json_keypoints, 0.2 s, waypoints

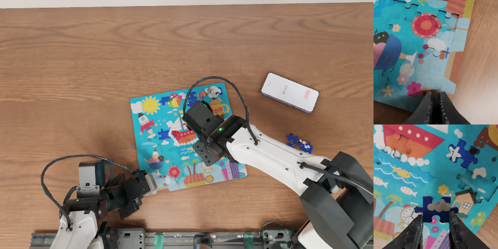R 249 -27 64, 19 5 -98, 59 -80 8, 24. L 138 157 20, 28 -60 -75, -90 -43 1, 0. Camera 27 30 890, 33 1 -95, 0 -100 -2
{"right": {"points": [225.9, -33.0, 181.5, 236.0, -9.1, 62.2, 262.3, -44.7, 65.6]}, "left": {"points": [104.3, 228.3, 110.4, 128.9, 152.4, 20.2, 146.9, 161.0, 20.1]}}

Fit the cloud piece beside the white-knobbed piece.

{"right": {"points": [228.5, 5.2, 176.0, 242.7, 25.5, 56.8, 262.9, -9.8, 60.2]}, "left": {"points": [97.5, 229.8, 104.2, 118.2, 157.8, 9.9, 136.2, 166.6, 9.3]}}
